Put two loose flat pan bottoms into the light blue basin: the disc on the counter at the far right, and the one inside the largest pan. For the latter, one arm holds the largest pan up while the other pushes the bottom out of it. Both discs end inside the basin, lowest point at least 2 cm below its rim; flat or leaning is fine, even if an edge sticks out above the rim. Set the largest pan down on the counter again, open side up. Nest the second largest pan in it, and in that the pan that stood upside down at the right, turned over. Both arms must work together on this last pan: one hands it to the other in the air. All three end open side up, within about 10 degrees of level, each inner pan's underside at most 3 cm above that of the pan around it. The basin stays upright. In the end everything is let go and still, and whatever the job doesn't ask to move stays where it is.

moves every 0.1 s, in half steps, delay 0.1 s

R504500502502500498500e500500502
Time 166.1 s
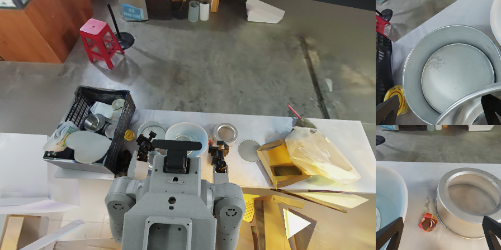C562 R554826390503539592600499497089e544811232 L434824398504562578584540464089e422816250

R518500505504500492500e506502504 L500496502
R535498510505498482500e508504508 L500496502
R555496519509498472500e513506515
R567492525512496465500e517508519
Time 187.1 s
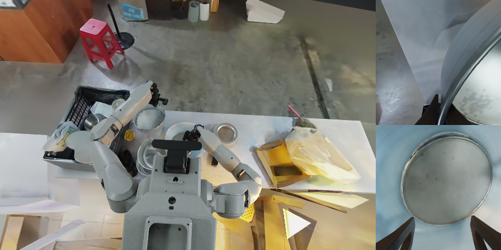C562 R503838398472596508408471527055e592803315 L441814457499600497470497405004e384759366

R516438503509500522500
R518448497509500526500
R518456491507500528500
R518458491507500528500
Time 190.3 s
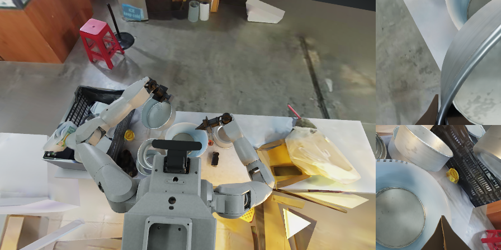C562 R514802405408535482462433564000e605795315 L468774444540590516449536421004e371748362

R497486514471502525500 L549468472513516479497
R491486514471502525500 L555468469515518477497
R483490513471502525500 L555468469515520477497
R479492513471500525500 L555470469513518477497
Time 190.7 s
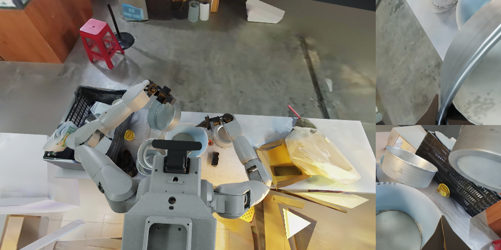C562 R514798408403513478475442577000e602796317 L479767438555581519447551433004e370750359

R473494511471500525500 L555470469513518477497
R469496512471500525500 L557468469515518477497
R462498510471500525500e468516508 L556466467515520477497e514532495
R462502510473500523500e470514507 L555468469513518477497e518534497
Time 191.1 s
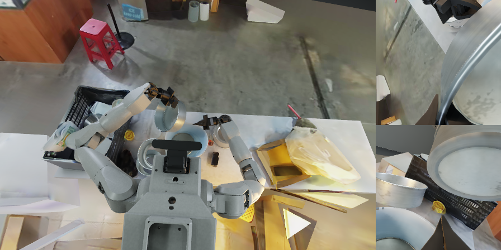C562 R509796410403491478485454588000e595800319 L488760433569570519448565445004e370753358

R476504507483500513500 L543482480507512484497
R482498509487502513500 L535494480506510490497
R482494507487502513500 L531486484505510488497
R482498507485502513500 L531478484507510486497
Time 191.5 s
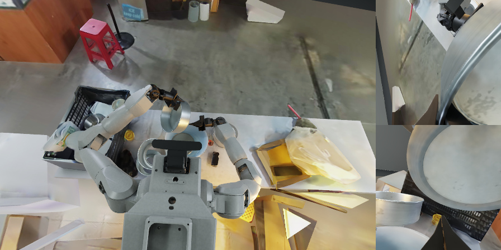C562 R504797411405477480489464593000e590802319 L496757429577562516450573453004e372758358

R482500505488500511500 L527480487505508488497
R486504503490500508500e496500502 L521488489506506492497
R488504503490500508500e498500502 L514492495502502496497
R488502503490500508500 L508496500
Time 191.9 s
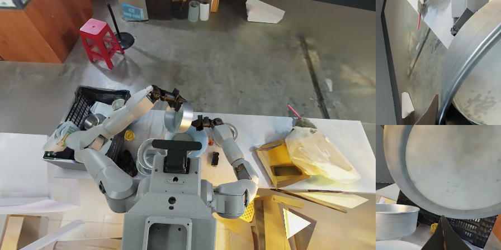C562 R500797412407468482491471595000e587804320 L500754427581557514453577458004e373759358

R492498508490502508500 L504496500
R488498507488502509500 L504494500
R482500505488500511500 L504494500
R486500503490500508500 L504494500
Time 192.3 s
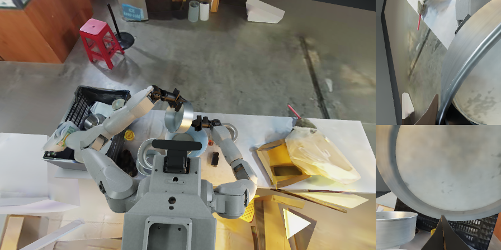C562 R499796414409462485494476597000e585805320 L500754427581557514453577458004e373759358

R492504500494500502500 L504496500
R498504498 L502496500
hold
hold
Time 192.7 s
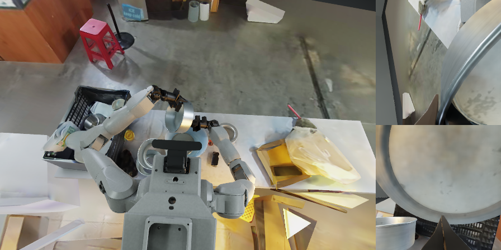C562 R497796413410459486494479598000e583806320 L500754427581557514453578458004e373759358

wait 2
R478486491
R453470482
R443462477
R447466479
R457470488
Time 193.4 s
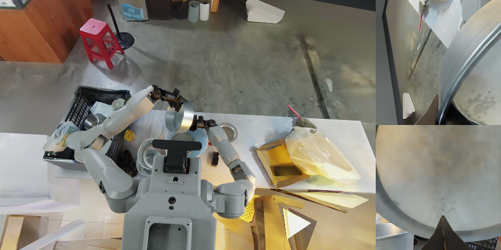C562 R490790411409460487495480598000e583806319 L500754427581556514453578458004e373759358

R464472492
R472468497
R478464501e484504507
R484462505e484502507
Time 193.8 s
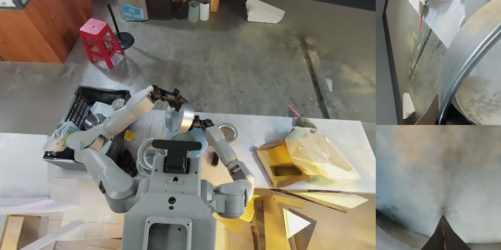C562 R484786410409460487495481598000e581807320 L500754427581556514453578458004e373759358

R486458507
R484476499
R484492495
R482504491
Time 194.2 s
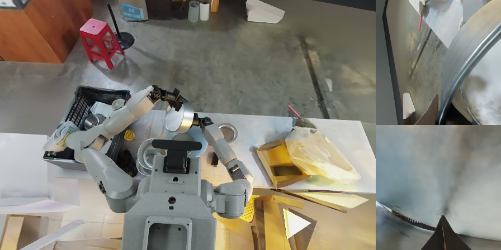C562 R482781411409460487494481598000e579807320 L500754427581556515453578458004e373759358

R479512489
R486506493
R492500496
R506502500
